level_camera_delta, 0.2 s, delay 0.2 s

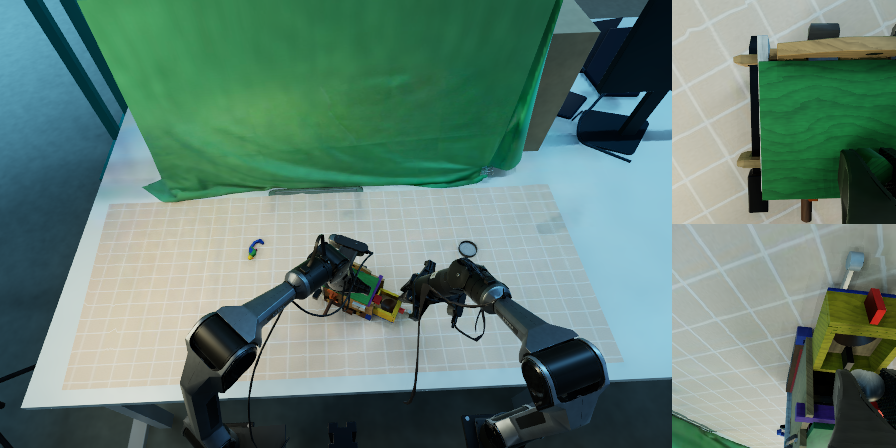R 150 928 417, -43 87 23, -35 7 -93, 18. L 2 917 439, 12 96 24, 90 -1 -43, 14. Camera 1027, -2 83 56, 100 2 0

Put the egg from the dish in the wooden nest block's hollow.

R488506493496508505485 L500500500500500500486
